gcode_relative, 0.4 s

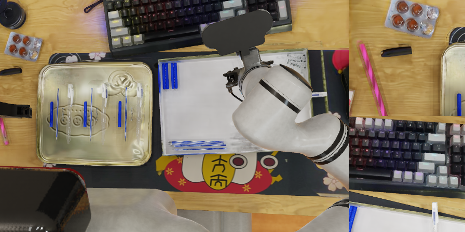R 293 -225 76, 29 7 -95, 25 -97 0, 28. L 215 232 70, 0 0 -100, -1 -100 0, 16. Camera 145 -202 862, 8 15 -99, 0 -99 -15

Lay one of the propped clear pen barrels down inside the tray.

T1 G91 G1 X3.1 Y1.0 Z-26.1
T2 G91 G1 X0.0 Y0.0 Z0.0 A0.0 B0.0 C0.0 S15.2
